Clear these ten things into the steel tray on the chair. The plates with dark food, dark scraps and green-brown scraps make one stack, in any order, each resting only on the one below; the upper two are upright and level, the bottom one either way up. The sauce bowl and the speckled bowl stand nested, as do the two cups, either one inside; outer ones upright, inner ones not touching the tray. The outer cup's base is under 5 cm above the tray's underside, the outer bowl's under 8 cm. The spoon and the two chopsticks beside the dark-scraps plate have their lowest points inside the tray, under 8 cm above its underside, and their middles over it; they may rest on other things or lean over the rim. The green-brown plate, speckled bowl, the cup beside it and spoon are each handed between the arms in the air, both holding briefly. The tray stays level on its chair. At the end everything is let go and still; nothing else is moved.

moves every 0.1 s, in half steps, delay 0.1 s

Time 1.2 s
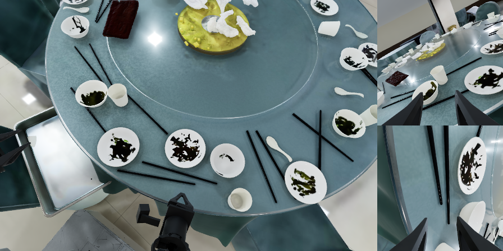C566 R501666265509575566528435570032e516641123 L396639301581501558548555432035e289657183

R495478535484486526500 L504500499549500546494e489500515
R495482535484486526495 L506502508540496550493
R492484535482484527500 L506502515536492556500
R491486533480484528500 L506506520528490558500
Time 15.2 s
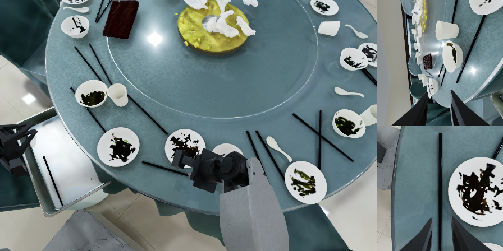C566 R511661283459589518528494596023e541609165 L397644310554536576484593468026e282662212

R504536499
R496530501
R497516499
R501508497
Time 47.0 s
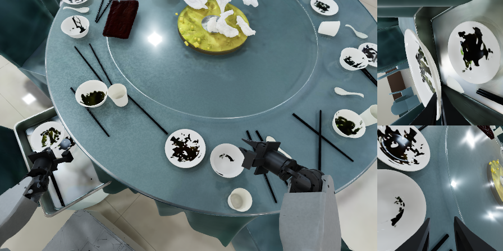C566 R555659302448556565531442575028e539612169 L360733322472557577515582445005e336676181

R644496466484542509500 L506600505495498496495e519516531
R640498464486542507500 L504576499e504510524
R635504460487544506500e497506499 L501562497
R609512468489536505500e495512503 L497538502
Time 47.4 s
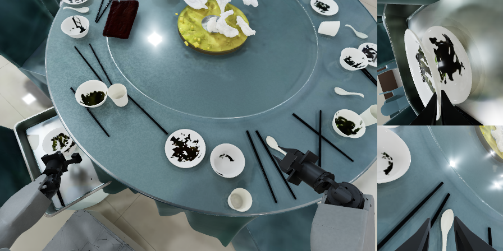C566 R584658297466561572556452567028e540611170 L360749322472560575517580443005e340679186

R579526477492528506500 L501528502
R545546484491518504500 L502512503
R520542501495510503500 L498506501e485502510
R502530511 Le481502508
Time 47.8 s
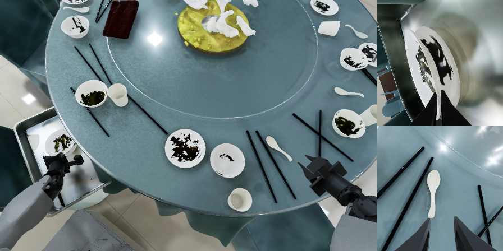C566 R597662292476563574567456559028e539612171 L361752322472559575518580443005e340679187

R498526511 L496502501
R498518504 L494502499
R502512499 L496502498
R501508497
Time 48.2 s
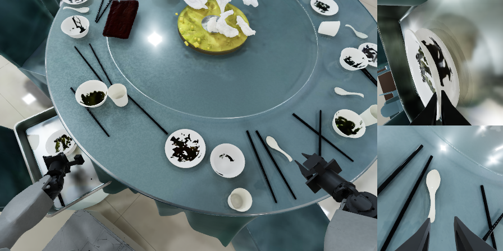C566 R597664294476563574568457559028e539614174 L361752322473560575518580443005e339679188

R501506497
R497506499
R497504499
R499506498
R499504498
hold
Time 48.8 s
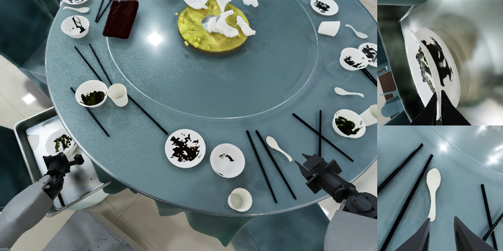C566 R597665294476563574568457559028e539614174 L361752323473559576517580443005e339679188

hold
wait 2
L499498503500500500514
L499494506500500500514
L498494504500500500512
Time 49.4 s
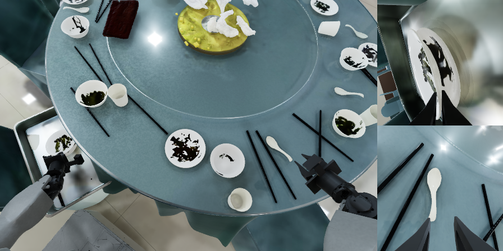C566 R597665294476563574568457559028e539614174 L361752323472559576517581443016e339679188

hold
L501502497490496492500
L501504497481490484500
L499498498479488480500
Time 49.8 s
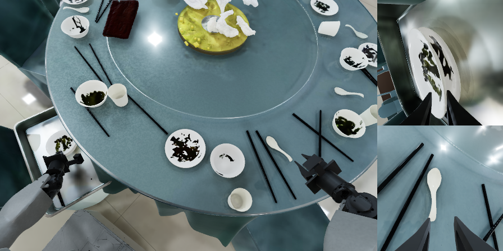C566 R597665294476563574568457559028e539614174 L361753322473566570523575438018e338680189

L500494500478488479500
L505490497477486477500
L505488497476486480500
L508476490488492489500
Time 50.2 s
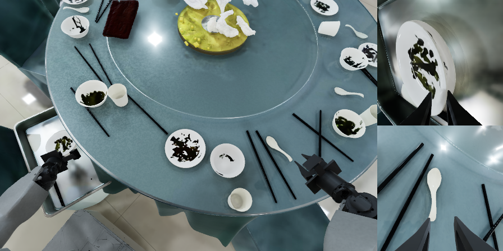C566 R597665294476563574568457559028e539614174 L361752320477580555539559430018e338680190

L513464487
L513442474e505488465
L514430461e504484456
L522410461497506495500
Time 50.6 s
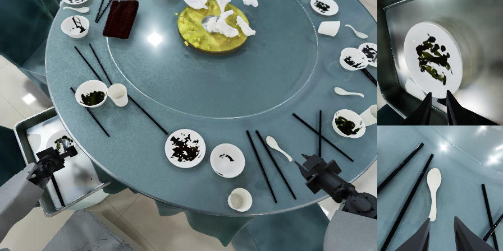C566 R597665294476563574568457559028e539614174 L361739318477580556539560431018e335679188

L530402462494514495500
L531396467494524495500e462486480
L525392476495530496500e470488484
L532390473494532495500
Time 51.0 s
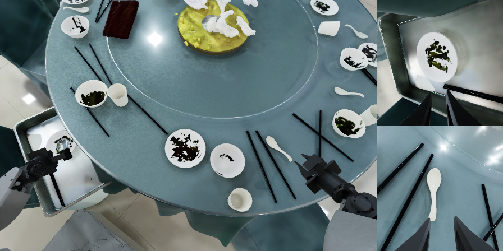C566 R597665294476563574568457559028e539614174 L367718312487583555531556423018e328676185

L548392464490536492500
L554386473493544493500e463500521
L556380479497546492500e474506530
L582390478499548481500
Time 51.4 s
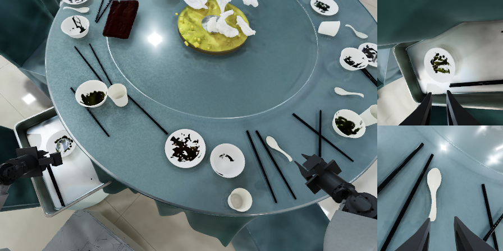C566 R597665294476563574568457559028e539614174 L378697305507586550510549414018e321676188

L604398482502552474500
L612412493507550471500
L621424497509550467500
L634438500510550462500e518522561
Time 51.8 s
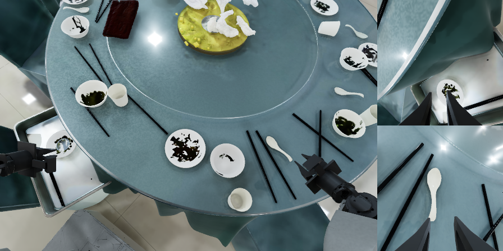C566 R597665294476563574568457559028e539614174 L401678302542579544489553416018e321679197

L634448505512548460500e523520562
L634462507513546462505
L637466508514544464505
L639470501517540469500
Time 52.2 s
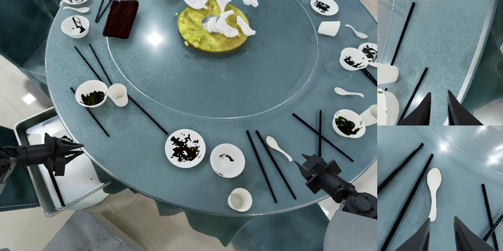C566 R597665294476563574568457559028e539614174 L428669303574559531479565427021e327683209

L638470500520538472500
L637474488527534484500e537512579
L637478484534528493500e538510583
L623490471547518512500
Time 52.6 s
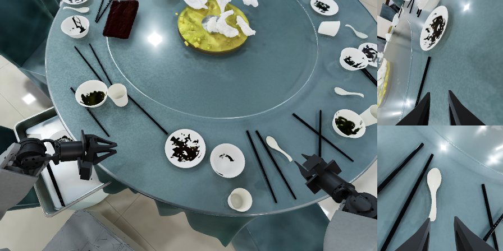C566 R597665294476563574568457559028e539614174 L457664299588544521472580447022e336685220

L611496470554504521500
L592508471541500520500
L577514478527502515500
L548522503517498510500e526500528
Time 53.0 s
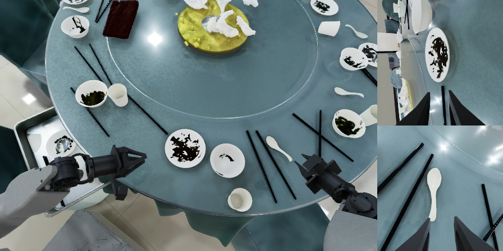C566 R597665294476563574568457559029e539614174 L475666294582547533459588475022e343686230

L537520504511500505500e518500522
L524516503
L518516505
L510512500
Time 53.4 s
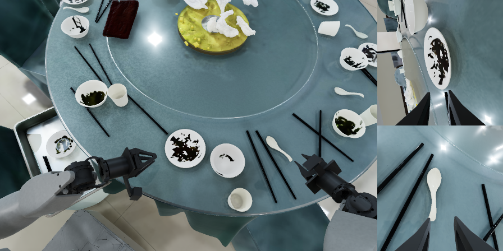C566 R597665294476563574568457559029e539614174 L481669295581547536458588479022e346686233

L504504499
L503500498
hold
L502500496
L502500496
L502500496
hold
L508506502500496507500
L515514504499490516500
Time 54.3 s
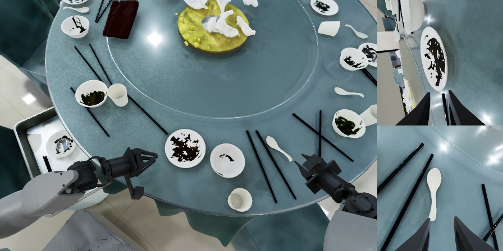C566 R597665294476563574568457559029e539614174 L481671295579549537456587479022e349686233

L535524512499486520500
L550532519500486522500
L550530524499492513500
L545518523
